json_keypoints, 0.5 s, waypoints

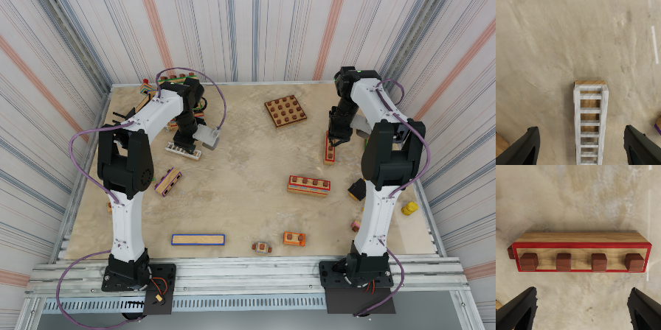R 423 -296 86, 0 1 -100, -98 20 0, 63. L 412 175 69, 2 -1 -100, -94 33 -2, 60. Camera -113 -6 845, 49 0 -87, -2 -100 -1
{"right": {"points": [422.9, -297.4, 206.4, 463.4, -304.4, 86.3, 382.3, -288.0, 86.5]}, "left": {"points": [409.0, 176.2, 188.8, 374.2, 188.5, 67.8, 449.4, 162.3, 69.8]}}

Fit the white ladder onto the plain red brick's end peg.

{"right": {"points": [424.3, -298.1, 179.2, 467.5, -305.9, 60.0, 385.5, -290.0, 58.5]}, "left": {"points": [407.1, 177.6, 154.0, 370.6, 190.7, 33.8, 445.1, 164.8, 34.2]}}
